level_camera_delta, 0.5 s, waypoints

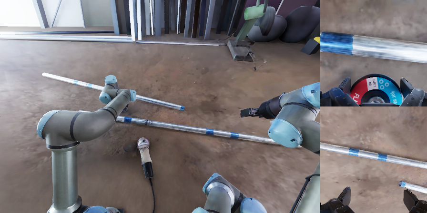R 439 540 427, -1 88 47, -100 -1 -1, 87. L -331 896 774, 0 100 1, -100 0 8, 84. Camera 971, 0 74 67, 100 0 0

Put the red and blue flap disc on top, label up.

L493539534500500500464
